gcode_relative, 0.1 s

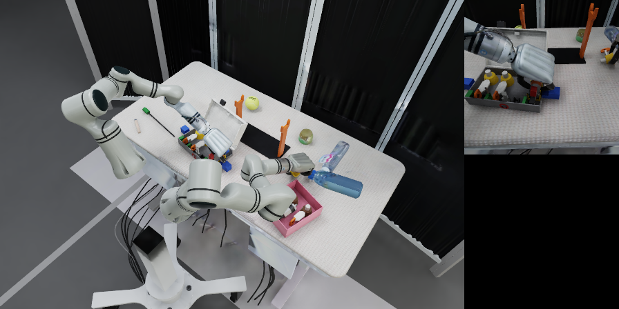R 494 -247 23, 21 37 -91, 93 -36 7, 40, tips -18 94 114, -33 127 135, -29 87 77, -41 86 60, -60 81 54. L 350 42 32, -12 14 -98, -13 -98 -12, 29, tips 17 94 112, 42 118 138, 36 84 80, 49 85 63, 64 81 53. Camera -328 -574 1150, 50 40 -77, 63 -78 0

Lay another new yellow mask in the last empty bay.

T1 G91 G1 X0.0 Y0.0 Z0.0 A0.0 B0.0 C0.0 S0.0
T2 G91 G1 X-0.3 Y-0.2 Z-3.2 A0.0 B0.0 C0.0 S0.0
